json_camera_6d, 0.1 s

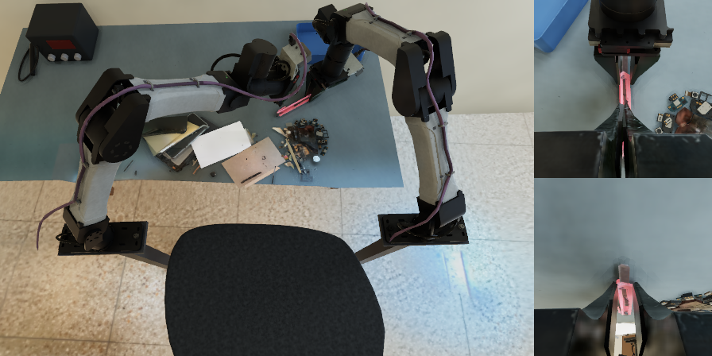R 130 -243 917, -14 42 90, 51 81 -29, 15. L 76 -240 844, 76 -27 59, 52 80 -30, 0. Camera 780, -1 -36 -93
{"right": {"position": [0.130, -0.243, 0.917], "rotation": [0.851, -0.411, 0.327, 0.505, 0.811, -0.294], "gripper": 0.015}, "left": {"position": [0.076, -0.240, 0.844], "rotation": [0.393, -0.538, -0.746, 0.520, 0.799, -0.302], "gripper": 0.000}}

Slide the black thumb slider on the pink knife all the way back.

{"right": {"position": [0.126, -0.239, 0.923], "rotation": [0.843, -0.409, 0.350, 0.512, 0.810, -0.285], "gripper": 0.000}, "left": {"position": [0.081, -0.224, 0.885], "rotation": [0.455, -0.583, -0.673, 0.534, 0.783, -0.318], "gripper": 0.000}}
